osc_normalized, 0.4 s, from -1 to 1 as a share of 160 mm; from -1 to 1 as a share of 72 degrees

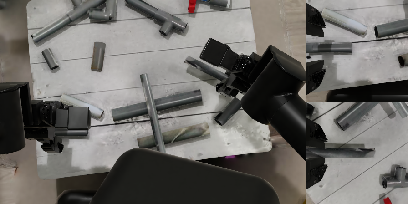R 414 -150 55, 19 19 -96, 90 -44 8, 19. L 272 261 69, 0 -14 -99, -100 -1 0, 47. Camera 119 29 1308, 18 0 -98, 2 -100 0

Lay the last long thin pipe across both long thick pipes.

[-0.454, 0.352, 0.143, -0.007, -0.010, -0.452, 0.82, 0.000, 0.000, 0.000, 0.000, 0.000, 0.000, -0.16]
